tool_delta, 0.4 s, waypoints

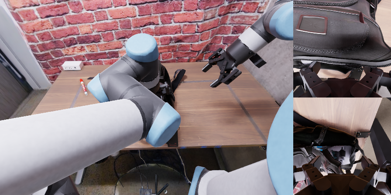R 240 343 436, -52 85 3, 8 9 -99, 82. L 12 425 394, 9 95 29, 98 -13 13, 85. Camera 644, -1 72 69, 100 2 0

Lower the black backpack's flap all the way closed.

R500500500500500500501 L482497522499508502500
